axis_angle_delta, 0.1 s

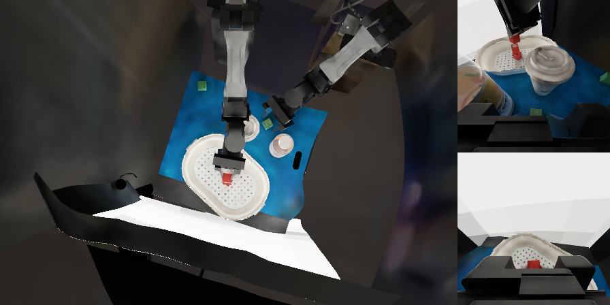R 590 -68 107, 86 15 -49, 17 -99 0, 25. L 368 7 37, 68 -46 -58, -56 -83 -1, 55. Camera 660 -36 1505, -10 -4 -99, -34 94 0

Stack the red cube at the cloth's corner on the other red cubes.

right position: 0.6 0.6 -2.0; rotation: -0.26 0.47 0.84 2.9; gripper: 0.6
left position: -0.1 0.5 -1.9; rotation: 0.69 0.27 0.67 1.5; gripper: 5.5
